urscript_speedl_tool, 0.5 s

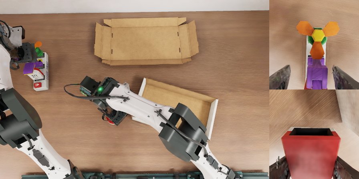R -86 832 208, 1 100 -3, 75 -3 -66, 52. L -433 756 429, -6 91 41, 99 1 15, 61. Camera 886, -1 94 35, 100 1 0

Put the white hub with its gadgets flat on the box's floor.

speedl(in_tool([-0.012, -0.008, 0.043, 0.00, 0.00, 0.00]), a=5) # right
rq_move(226) # right
speedl(in_tool([-0.002, 0.001, 0.002, 0.00, 0.00, 0.00]), a=5) # left
rq_move(92) # left
